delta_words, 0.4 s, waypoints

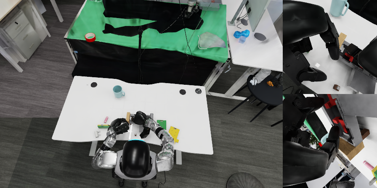R 5 1199 489, 7 85 53, -100 2 9, 46, tips -11 56 132, -10 112 131, -48 45 63. L -85 1149 395, 61 78 -9, -12 -3 -99, 35, tips 5 -67 132, 5 -107 131, -40 -46 63. Camera 1255, 1 86 51, 100 -2 0

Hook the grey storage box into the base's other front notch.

R right 1 up 17 away 3 cw 1 tipleft 1 open 8i500499500 L right 0 tipaway 0 open 5t500499500i500502500
